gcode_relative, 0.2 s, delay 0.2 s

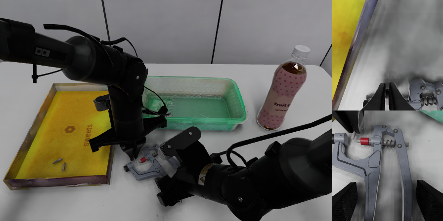R 274 -17 18, 54 44 -72, 63 -78 0, 67. L 324 77 21, -2 1 -100, 46 -89 -2, 3. Camera 15 2 445, 73 0 -68, 1 -100 1

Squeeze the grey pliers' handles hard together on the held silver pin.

T1 G91 G1 X-1.1 Y-1.7 Z5.7 A0.0 B0.0 C-0.2 S68.0
T2 G91 G1 X10.2 Y-5.3 Z25.3 A-0.9 B-2.9 C-4.3 S0.0
